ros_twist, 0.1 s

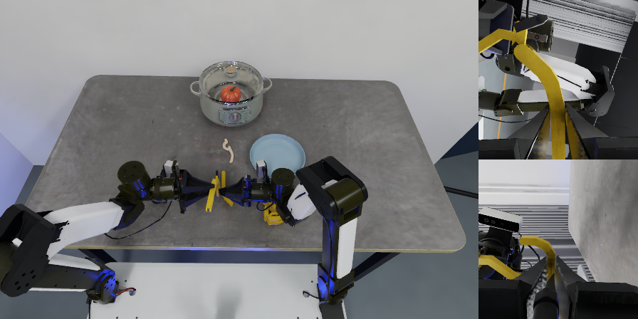R 253 -4 104, 5 100 -5, -3 -5 -100, 5. L 201 20 216, 1 -100 1, 25 1 97, 12. Camera -151 -42 852, 57 -1 -82, 0 -100 2

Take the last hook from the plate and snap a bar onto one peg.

right_twist: {linear: {x: 0.000, y: 0.000, z: 0.000}, angular: {x: 0.03, y: -0.02, z: 0.01}}
right_gripper: {position: 0.000}
left_twist: {linear: {x: -0.001, y: 0.003, z: 0.006}, angular: {x: 0.00, y: 0.00, z: 0.00}}
left_gripper: {position: 0.000}
